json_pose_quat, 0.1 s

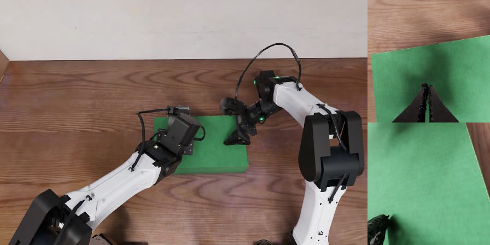R 375 -93 84, -11 69 -72, 98 -5 -21, 93. L 342 62 130, 70 -8 -71, -14 -99 -3, 0. Camera -13 41 818, 50 1 -87, 0 -100 -1
{"right": {"position": [0.375, -0.093, 0.084], "rotation": [0.320, -0.699, -0.609, -0.198], "gripper": 0.093}, "left": {"position": [0.342, 0.062, 0.130], "rotation": [0.013, 0.923, -0.069, 0.378], "gripper": 0.000}}

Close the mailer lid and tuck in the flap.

{"right": {"position": [0.374, -0.092, 0.072], "rotation": [0.312, -0.695, -0.621, -0.184]}, "left": {"position": [0.360, 0.040, 0.122], "rotation": [0.049, 0.926, -0.103, 0.360]}}
